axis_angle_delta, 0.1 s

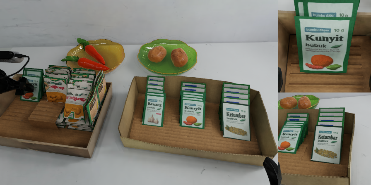R 178 -280 140, 96 7 -27, 5 -100 -8, 100. L 469 422 90, 59 -11 -80, -16 -99 2, 88. Camera 6 22 530, 70 1 -72, -1 -100 -2

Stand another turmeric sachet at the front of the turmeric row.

right position: 0.0 0.0 0.0; rotation: -0.98 -0.10 -0.16 0.1
left position: 0.5 -0.4 0.2; rotation: -0.08 -0.96 -0.25 1.0; gripper: 8.9
